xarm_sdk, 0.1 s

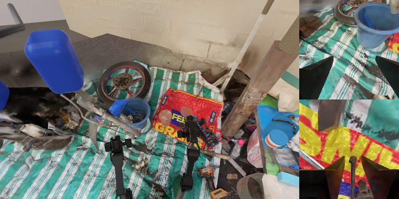R 374 -353 54, -1 -6 -100, 18 98 -6, 34. L 352 220 272, 76 1 -65, 1 -100 0, 86. Camera -207 93 1518, 58 -11 -81, -18 -98 0
right.set_servo_cartesian([374.3, -353.1, 53.9, -176.4, 0.1, 169.8])
right.set_gripper_position(332)
left.set_servo_cartesian([351.6, 220.4, 271.6, 179.9, -49.3, 0.6])
left.set_gripper_position(850)

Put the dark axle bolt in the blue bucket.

right.set_servo_cartesian([374.5, -353.0, 56.1, -176.4, 0.1, 169.8])
right.set_gripper_position(0)
